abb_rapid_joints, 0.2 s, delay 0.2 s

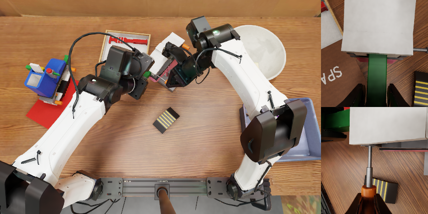R joints 21 113 102 -74 -35 -23, 337 -17 188, -13 57 -81, 68 -54 -49, 13. L joints -22 85 64 -34 8 10, 349 78 184, 47 -36 -81, -58 -81 2, 19. Camera 55 23 816, 30 -1 -95, 0 -100 1
T_ROB_R: MoveAbsJ [20.8,113.3,101.8,-73.8,-35.4,-23.4], vmax, fine, tool0;
T_ROB_R: g_MoveTo 13.0;
T_ROB_L: MoveAbsJ [-22.0,84.8,64.2,-34.3,8.2,10.1], vmax, fine, tool0;
T_ROB_L: g_MoveTo 19.4;

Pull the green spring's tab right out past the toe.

T_ROB_R: MoveAbsJ [21.0,113.9,102.7,-74.1,-35.8,-22.9], vmax, fine, tool0;
T_ROB_R: g_MoveTo 0.0;
T_ROB_L: MoveAbsJ [-22.0,84.9,63.5,-35.1,7.6,10.0], vmax, fine, tool0;
T_ROB_L: g_MoveTo 0.0;
